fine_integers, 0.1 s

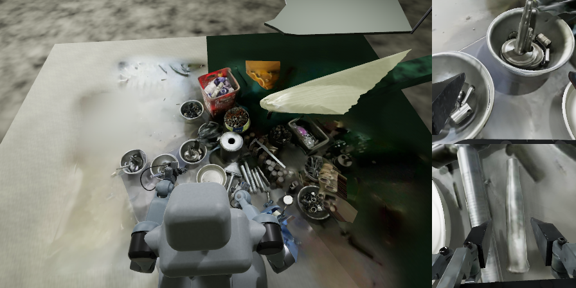R 376 -178 35, 45 7 -89, -50 -80 -31, 43. L 533 200 207, 79 -15 -60, -18 -98 1, 101. Camera -80 -45 1510, 50 -1 -87, -6 -100 -2
37632,-17821,3517,-27358,8711,-6166,4343,53298,20030,20663,27273,-2379,13587,10140

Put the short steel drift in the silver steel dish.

37509,-17825,1879,-27413,8562,-6134,0,53298,20030,20663,27273,-2379,13587,10140
